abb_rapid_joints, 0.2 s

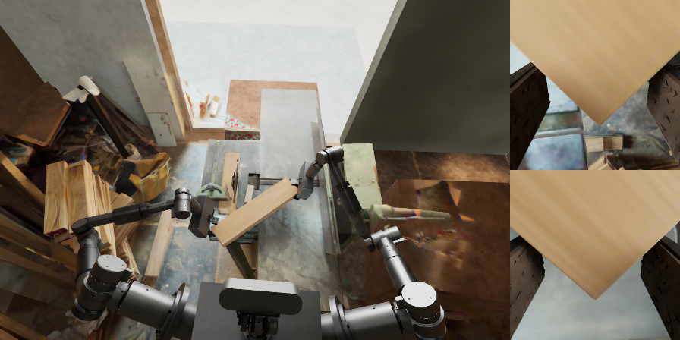R joints 149 -90 -95 -62 39 105 -54, 552 -155 86, 2 18 -98, 100 -9 0, 50. L joints 51 66 -47 -115 -64 83 19, 343 213 87, -4 -27 -96, -100 7 2, 52. Camera -92 12 1253, 54 3 -84, 7 -100 1
T_ROB_R: MoveAbsJ [149.2,-90.0,-94.5,-61.9,38.6,105.5,-53.6], vmax, fine, tool0;
T_ROB_R: g_MoveTo 50.3;
T_ROB_L: MoveAbsJ [50.9,66.2,-46.6,-114.6,-64.4,83.3,19.1], vmax, fine, tool0;
T_ROB_L: g_MoveTo 51.5;

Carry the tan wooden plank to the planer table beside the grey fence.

T_ROB_R: MoveAbsJ [150.7,-89.6,-95.1,-59.6,39.2,105.4,-56.8], vmax, fine, tool0;
T_ROB_R: g_MoveTo 44.5;
T_ROB_L: MoveAbsJ [50.6,67.8,-45.7,-115.9,-62.0,83.4,14.2], vmax, fine, tool0;
T_ROB_L: g_MoveTo 44.8;
